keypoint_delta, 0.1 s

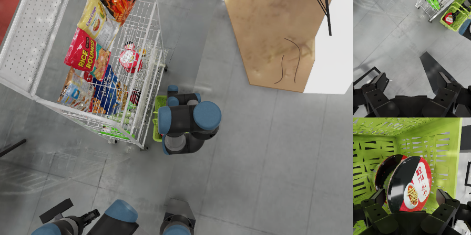R -57 2028 389, -11 67 -73, -11 -74 -66, 85. L -318 1001 -152, 0 100 0, 84 0 54, 85. Camera 1297, 0 98 21, 100 0 0

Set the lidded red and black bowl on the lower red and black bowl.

R500500494500503504499497498 L500500500
